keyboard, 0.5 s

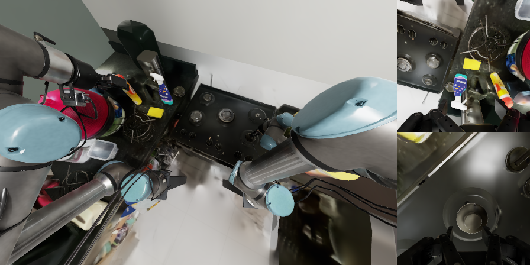R 382 801 297, -7 99 14, -90 0 -43, 57. L -336 330 327, 4 87 48, -100 1 7, 87. Camera 855, -4 93 37, 100 4 0

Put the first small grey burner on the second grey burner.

R> a4 f8 s6
